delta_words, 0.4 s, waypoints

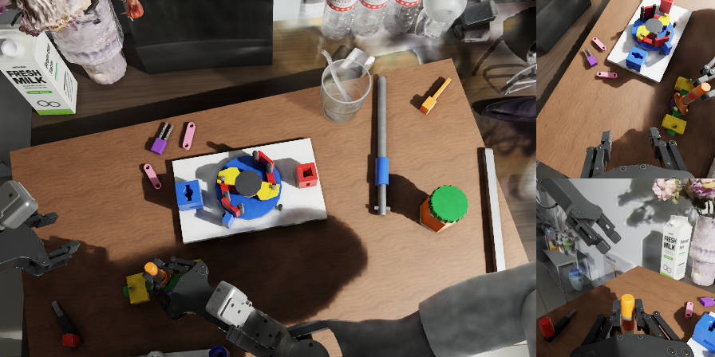R -166 844 142, -86 0 50, 50 0 86, 16. L -296 805 189, 50 74 44, 66 1 -75, 47. Camera 1042, 0 95 32, 100 0 0

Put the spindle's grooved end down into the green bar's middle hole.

R down 13 near 1 tipaway 0 close 15 L right 0 close 1
